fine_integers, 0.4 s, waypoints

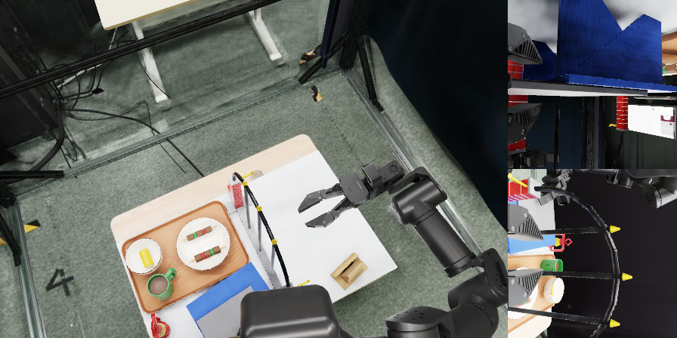R 370 -118 306, -30 92 -26, 95 31 0, 37. L 113 84 95, 90 -43 -10, 9 -4 99, 51. Camera 17 39 1359, 44 -3 -90, -11 -99 -2
37018,-11822,30565,-11234,-15593,-8676,3684,11290,8449,9510,14726,9341,8377,5063

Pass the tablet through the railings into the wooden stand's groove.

37003,-11817,30552,-11220,-15581,-8693,3592,10198,8432,9946,14511,8267,7808,5001
